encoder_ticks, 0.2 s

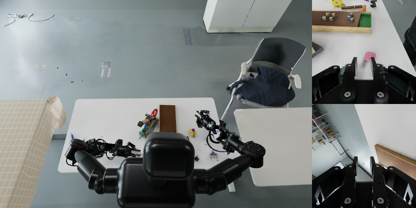R joints 58 -57 -2 85 31 0 7, 496 -297 171, 80 32 -50, -59 30 -75, 28. L joints -50 38 23 -72 125 38 -27, 249 118 27, 5 -87 -50, -100 -6 0, 30. Camera -134 13 1267, 54 -1 -84, 1 -100 2
2706,1398,2024,3012,2406,2053,2130,28,1481,2479,2312,1224,3473,2483,1746,30

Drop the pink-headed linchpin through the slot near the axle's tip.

2706,1398,2024,3012,2406,2053,2130,28,1486,2460,2309,1237,3472,2479,1749,31
